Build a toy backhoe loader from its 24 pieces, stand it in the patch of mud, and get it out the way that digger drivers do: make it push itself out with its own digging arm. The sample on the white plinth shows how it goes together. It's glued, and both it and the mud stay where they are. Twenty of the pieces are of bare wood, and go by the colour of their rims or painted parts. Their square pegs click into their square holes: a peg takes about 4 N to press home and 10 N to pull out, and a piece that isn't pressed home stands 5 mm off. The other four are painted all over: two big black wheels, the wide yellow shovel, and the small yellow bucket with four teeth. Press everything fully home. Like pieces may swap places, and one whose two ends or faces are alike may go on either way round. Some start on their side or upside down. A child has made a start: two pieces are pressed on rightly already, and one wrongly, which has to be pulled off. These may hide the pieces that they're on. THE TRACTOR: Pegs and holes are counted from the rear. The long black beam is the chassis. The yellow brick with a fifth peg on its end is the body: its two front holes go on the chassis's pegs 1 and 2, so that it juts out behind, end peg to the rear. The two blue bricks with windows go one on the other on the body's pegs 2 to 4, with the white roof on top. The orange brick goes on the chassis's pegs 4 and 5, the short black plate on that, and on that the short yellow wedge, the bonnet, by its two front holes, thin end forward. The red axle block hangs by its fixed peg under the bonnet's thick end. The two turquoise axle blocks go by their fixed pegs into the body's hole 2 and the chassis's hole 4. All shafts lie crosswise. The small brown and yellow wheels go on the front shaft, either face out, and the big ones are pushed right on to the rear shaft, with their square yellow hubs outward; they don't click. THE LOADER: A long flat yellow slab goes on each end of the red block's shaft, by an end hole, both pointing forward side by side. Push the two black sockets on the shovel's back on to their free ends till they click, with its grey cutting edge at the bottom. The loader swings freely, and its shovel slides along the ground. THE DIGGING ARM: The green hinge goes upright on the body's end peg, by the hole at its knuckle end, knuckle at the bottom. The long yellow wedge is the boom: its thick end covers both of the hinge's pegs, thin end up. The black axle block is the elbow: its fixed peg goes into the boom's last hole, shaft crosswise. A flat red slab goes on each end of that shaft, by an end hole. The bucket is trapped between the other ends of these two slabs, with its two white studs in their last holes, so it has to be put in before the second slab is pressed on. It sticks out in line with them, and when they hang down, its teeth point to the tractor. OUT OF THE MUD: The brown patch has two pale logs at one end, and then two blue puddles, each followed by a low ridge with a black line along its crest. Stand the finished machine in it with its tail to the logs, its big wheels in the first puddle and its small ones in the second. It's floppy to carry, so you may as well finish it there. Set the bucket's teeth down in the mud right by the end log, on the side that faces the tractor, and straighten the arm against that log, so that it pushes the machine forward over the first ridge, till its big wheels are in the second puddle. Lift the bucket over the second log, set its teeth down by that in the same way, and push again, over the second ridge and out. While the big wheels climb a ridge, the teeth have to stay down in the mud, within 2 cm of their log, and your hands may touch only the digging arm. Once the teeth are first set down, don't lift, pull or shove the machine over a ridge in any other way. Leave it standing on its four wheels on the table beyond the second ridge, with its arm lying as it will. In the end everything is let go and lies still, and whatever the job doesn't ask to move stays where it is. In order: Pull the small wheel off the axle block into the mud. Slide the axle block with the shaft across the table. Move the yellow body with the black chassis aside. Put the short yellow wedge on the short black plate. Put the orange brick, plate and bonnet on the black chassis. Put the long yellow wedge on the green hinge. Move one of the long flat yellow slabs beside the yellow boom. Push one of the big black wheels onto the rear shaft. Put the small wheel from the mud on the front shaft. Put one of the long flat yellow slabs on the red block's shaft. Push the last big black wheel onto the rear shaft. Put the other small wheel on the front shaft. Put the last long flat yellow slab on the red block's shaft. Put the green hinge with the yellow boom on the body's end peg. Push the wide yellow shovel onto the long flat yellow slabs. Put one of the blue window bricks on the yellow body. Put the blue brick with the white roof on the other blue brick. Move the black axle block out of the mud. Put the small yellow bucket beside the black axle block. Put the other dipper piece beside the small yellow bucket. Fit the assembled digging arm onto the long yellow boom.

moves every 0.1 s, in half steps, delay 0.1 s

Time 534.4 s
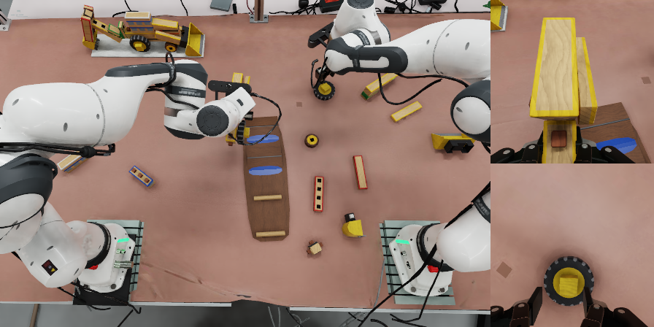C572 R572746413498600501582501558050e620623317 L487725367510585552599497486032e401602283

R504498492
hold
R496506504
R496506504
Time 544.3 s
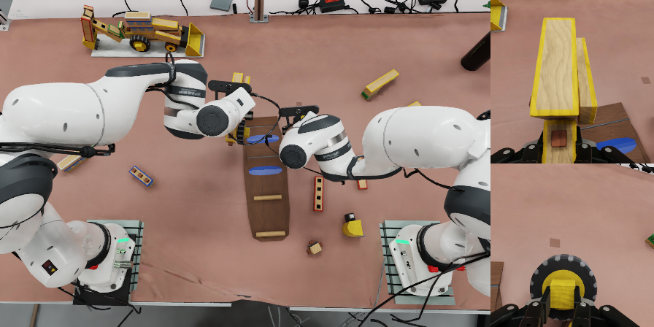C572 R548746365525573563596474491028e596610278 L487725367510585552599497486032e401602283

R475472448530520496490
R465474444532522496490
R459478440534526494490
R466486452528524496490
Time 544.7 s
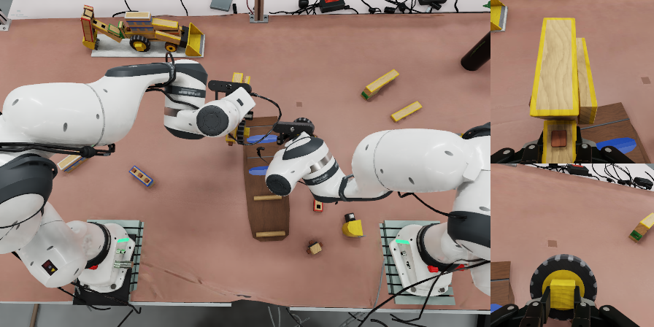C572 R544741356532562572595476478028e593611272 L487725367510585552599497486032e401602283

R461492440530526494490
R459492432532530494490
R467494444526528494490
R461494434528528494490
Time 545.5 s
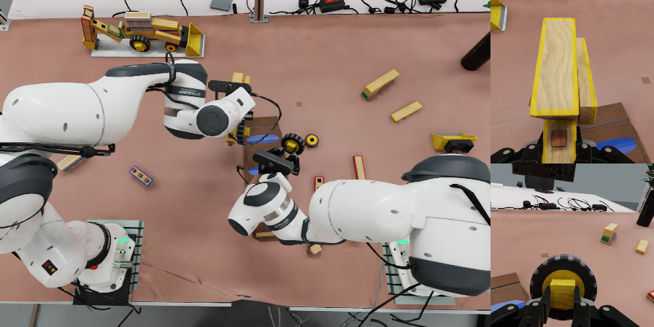C572 R534737340549539578587485453028e578622262 L487725367510585552599497486032e401602283

R469496434526528496490
R463496424528530496490
R461496418530532494490
R469496428526528494490
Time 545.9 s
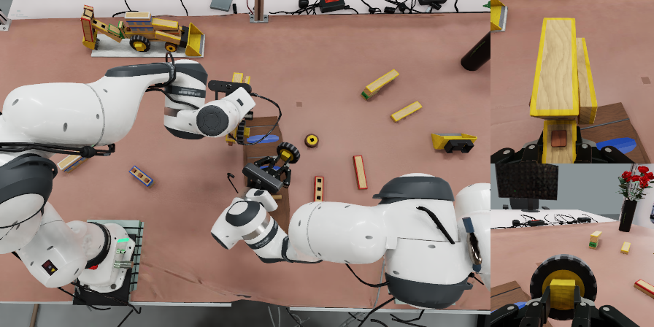C572 R528735330559524577580494441028e570633256 L487725367510585552599497486032e401602283

R463500420528530494490
R461500414530532496490
R469502426524528496490
R463502424528530496490
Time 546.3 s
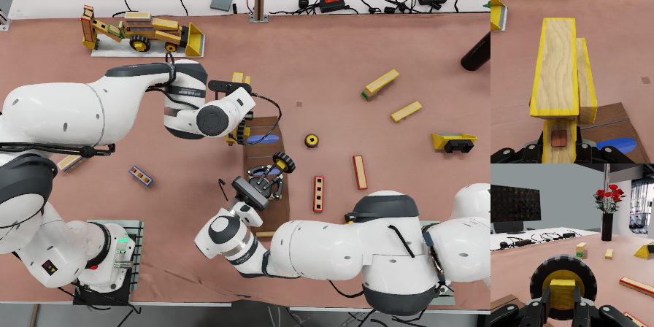C572 R523732320568511573573503431028e563647252 L487725367510585552599497486032e401602283

R461500424532534496490
R470500468528530496490
R478508514518524498490
R492514536508518498490
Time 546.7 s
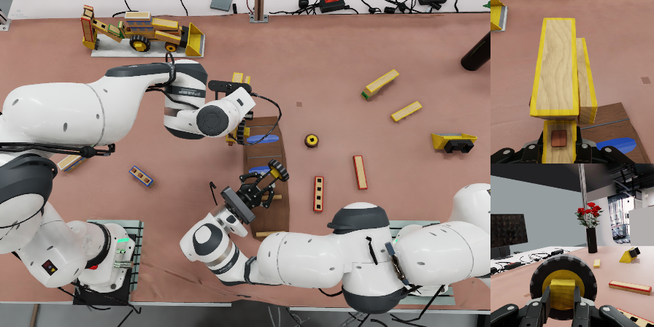C572 R518729315576499565565515425028e558664250 L487725367510585552599497486032e401602283

R503512552500514498490
R509504556494512498490
R510500544492510498490
R504498534490506498490
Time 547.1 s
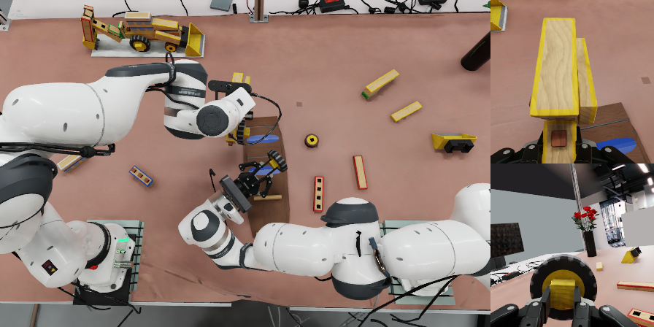C572 R518731323579495562561520423028e557673255 L487725367510585552599497486032e401602283

R500500518490502496490
R498502510490502496490
R498500500492500494490 L512498512500494500490
R496500496492500494490 L522496524500488500490
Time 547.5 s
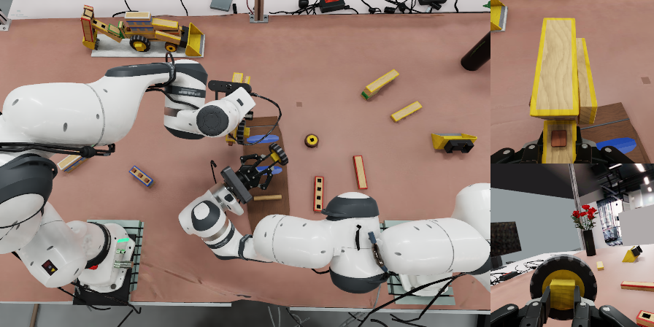C572 R519731329580497560559520422028e557673258 L487725367510585552599497486032e401602283

R496500494492500494490 L544492546500478500490
R496500494492500494490 L561494563498470502490
R496500494492500494490 L559502555498474502490
R496500494492500494490 L573510553496470502490
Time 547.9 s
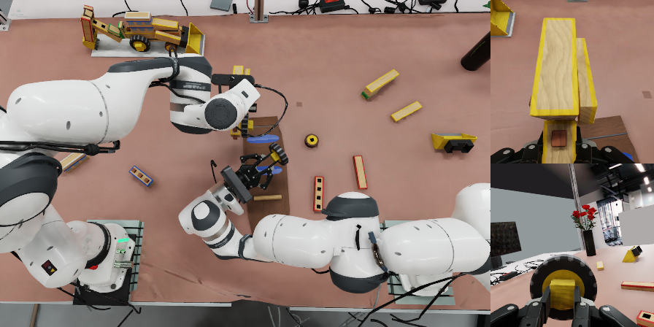C572 R519731329580497560559519422028e557673258 L490721372506584554600497494032e403604285

R496500494494500496490 L579514551494466500490
R496500496 L580512549494464500490
R498500496 L590508537496458500490
L596506521496450500490
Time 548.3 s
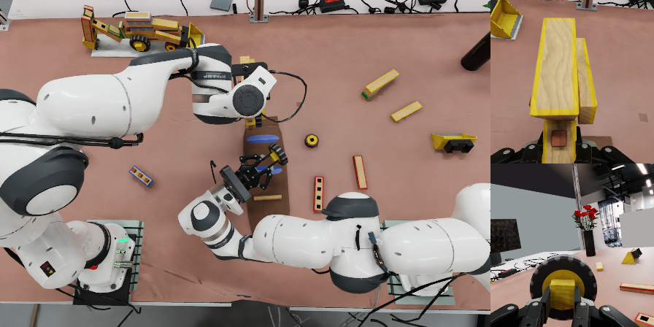C572 R519731329580497560560516421028e557673258 L499720380498584554600496509032e411609289

L598504487496446500490
R502502498 L598504461494446500490
R502502498 L574510461494460500490
L559512447494464500490
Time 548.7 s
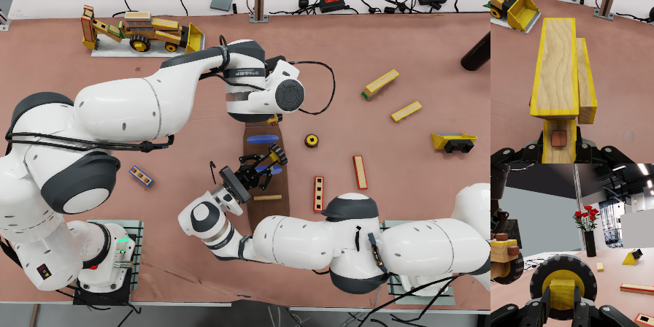C572 R518731329580496560560516422028e557674257 L511717378485584553594495533032e421616291

L543514442494466500490
R502500498 L533512438492468502490
R504500496 L524512450492476502490
R504502496 L522512454492480502490
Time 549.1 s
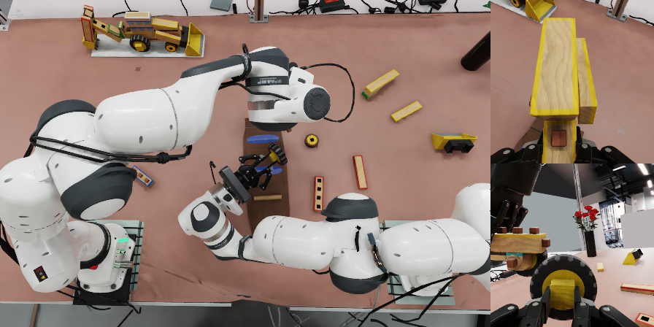C572 R518731329580496560560516422028e557674257 L517716371479583551588495546032e427621289

R504502496 L518516458492482502490
R504502498 L514518460492482502490
R502500498 L514518460492484502490
L512520468492488502490
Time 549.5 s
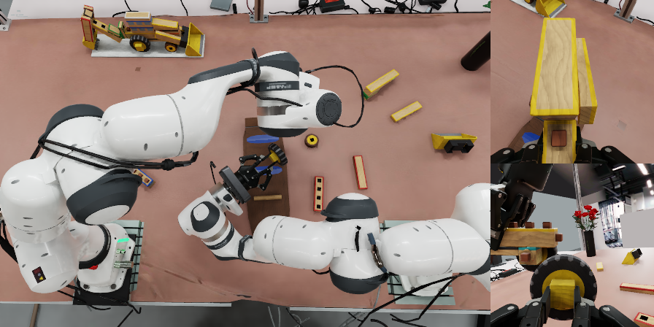C572 R518731328580497560560516421028e557674257 L519715366476583549585494552032e430622288

L510520470492488502490
L508520472490488502490
L506520472490488504490
L508518472492490504490
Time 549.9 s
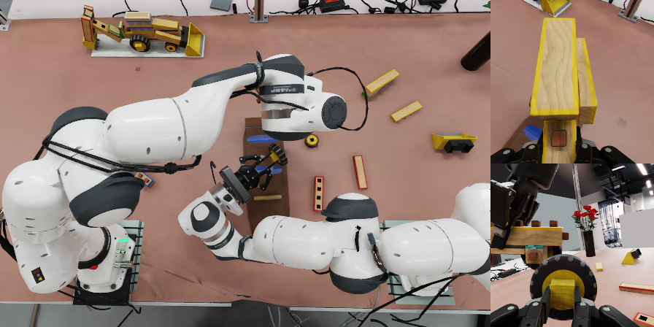C572 R519731328580497560560516421028e557674257 L520715364474584549583493555032e431623287

L508518472492490504490
L508520470492490502490
L506520474492492502490
L504522480492492502490
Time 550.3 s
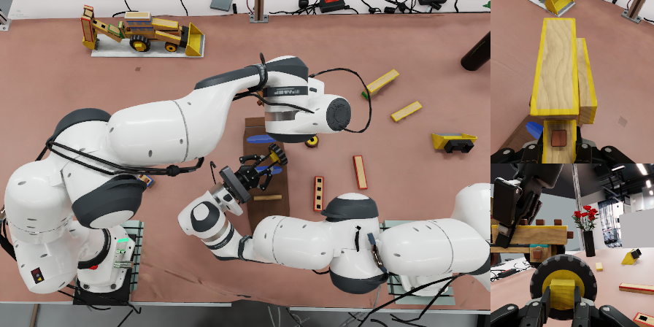C572 R519731328580497560560516421028e557674257 L521714361473583548582493557032e432624287

L502522484490494504490
L500522486490494504490
L502520486490494504490
L502520486490494504490
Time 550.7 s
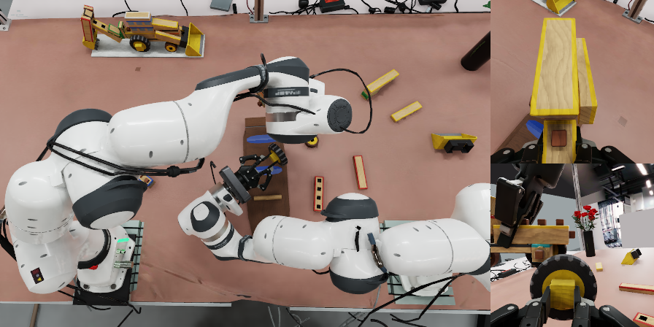C572 R519731328580497560560516421028e557674257 L522715361473584547581494558032e432624287

L504518488492496502490
L504514494
L502508498
hold
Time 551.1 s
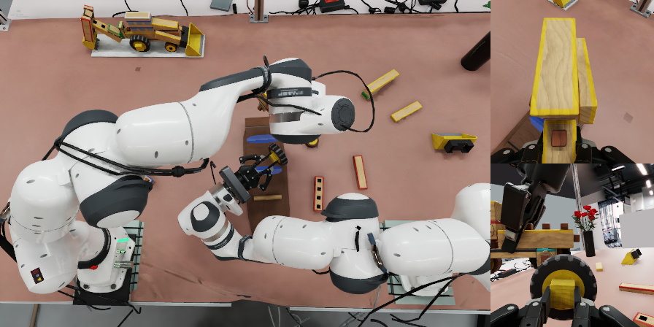C572 R519731328580497560560516421028e557674257 L522717359471585544580496560032e434626287

L496496502
L496494500
L496494498
L496496498
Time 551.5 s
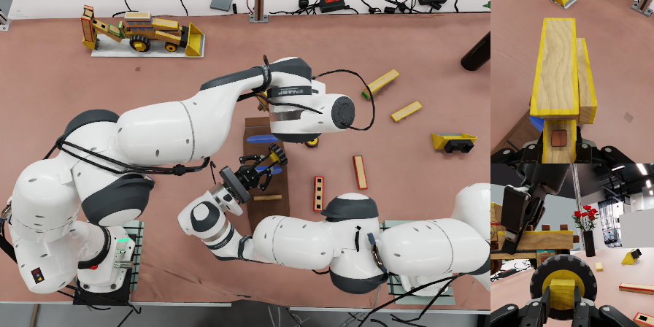C572 R519731328580497560560516421028e557674257 L522718359471585544579496561032e434627288

L496496496
L496496498
L496496498
R502496506 L496496498
R502492512 L496496498
R502482524496498500490 L496496498
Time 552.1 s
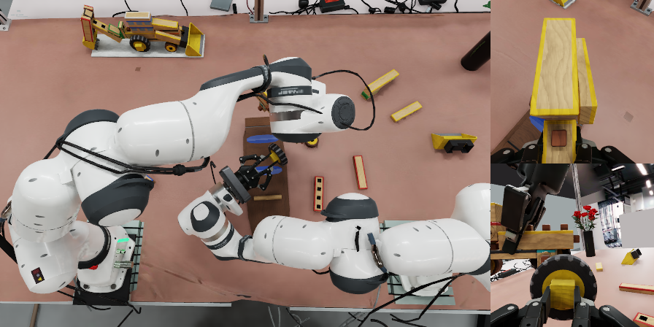C572 R519731328580497560560516421028e557674257 L522718359471585543580497560032e434627288

R502472536494498500490 L496498498
R502464546492496500490 L496498498
R501460554490496500490 L496500498
R504464548492494498490 L496502498
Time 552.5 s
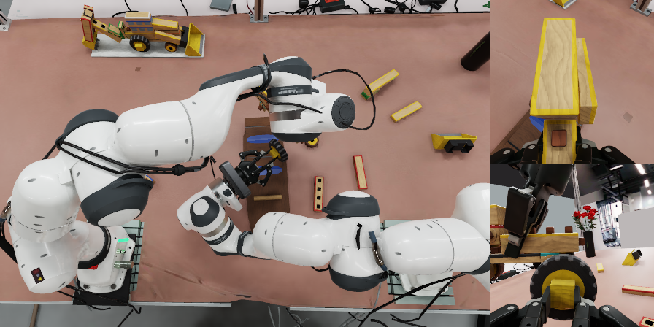C572 R519729331581497559559516421028e557673259 L522717359471585544580496560032e434626288

R506470540492494498490 L496502498
R506478530494492496490
R506484524496490494490
R506486520498490494490
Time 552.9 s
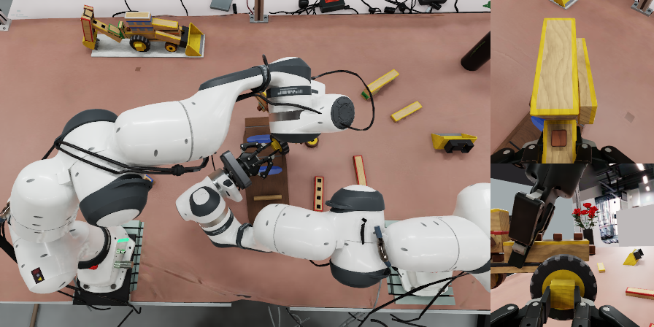C572 R520725336582501558557515419028e557669261 L522717359470585543580497560032e434626288

R506488520498490494490
R504486518498490494490
R500486516500490496490
R498484514500490496490
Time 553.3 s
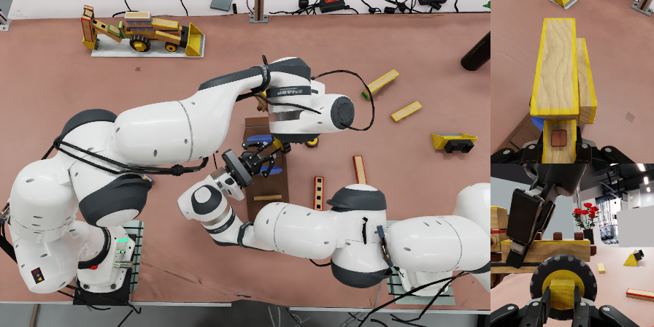C572 R521725337582501558557514419028e558667261 L522717359470585543580497560032e433626288

R498486514500490496490
R498486514500490496490
R498486514500490496490
R500490508500492496490
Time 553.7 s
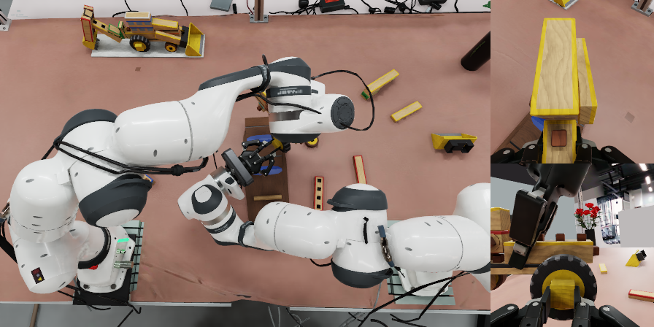C572 R521724338581500559559514420028e558666261 L522717359471585543580497560032e433626288

R504494502498496496490
R506498500
R504502500
hold
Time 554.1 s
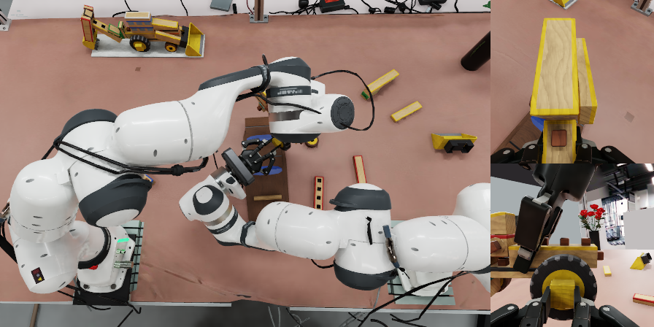C572 R521723339579500561561513422028e558663260 L522717359471585543580497560032e433626288

hold
hold
hold
hold
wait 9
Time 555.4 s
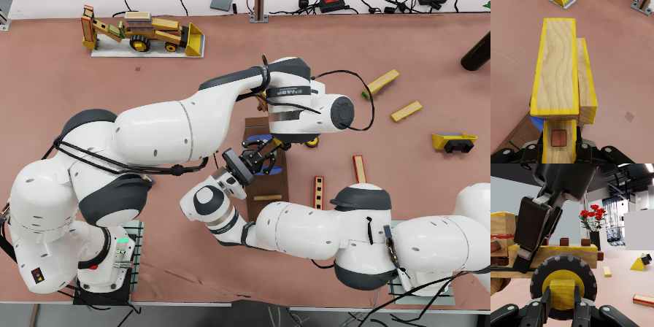C572 R521723339579499561561512422028e558663260 L522717359471585543580497560032e433626288

hold
hold
hold
L504498498
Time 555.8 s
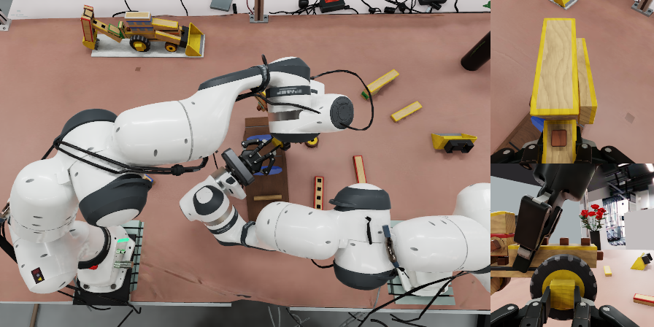C572 R520724339579500562561513422028e558663260 L521717359471585543580497560032e433626288

L504498498
R500498498 L504498498
R496498496
R492496496
R490496494
R494496494
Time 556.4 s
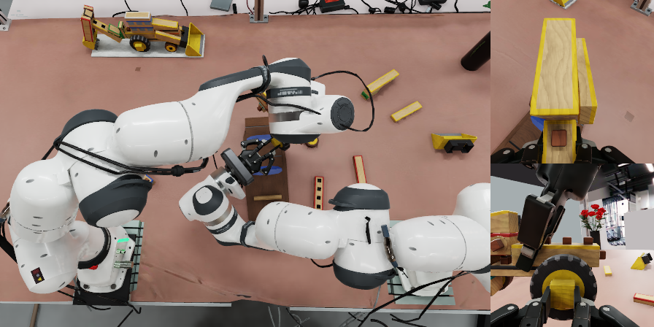C572 R520724339579500561561512422028e558664260 L522717359471585544580497560032e434626288

R498494496 L498498504
R500494496 L498500504
R502494496 L498500504
R504492496
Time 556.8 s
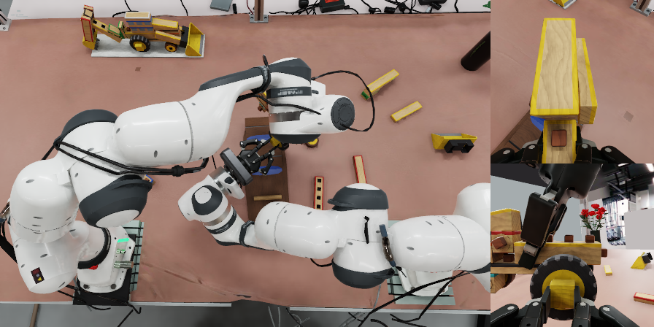C572 R519724339579500561561512422028e558665261 L522717359471585544580496560032e434626287

R504492496
R504492496
R504492496
R502492496
R502492494
R502492494
R502492494
R502494494
R502494496
R500494496
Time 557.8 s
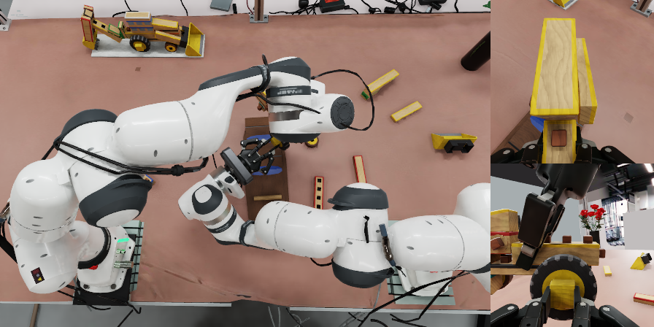C572 R520724340579499561561513421028e558665261 L522717359471585544580496560032e433626288

R500494496
R500496496
R502496498
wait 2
R504500500
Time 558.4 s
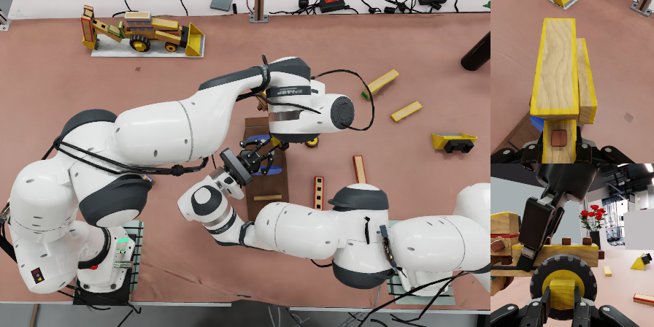C572 R519723339579499561561513422028e558665261 L522717359471585544580496560032e433626288

R504502500
R504502500
hold
hold
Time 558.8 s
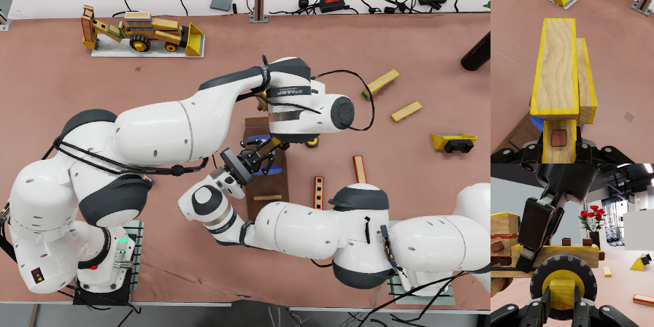C572 R520723339579499561561513421028e558664261 L522717359471585544580497560032e433626288

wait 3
R498504500
R498504502
R498504502
R500504500
hold
hold
R502502500
R504500500
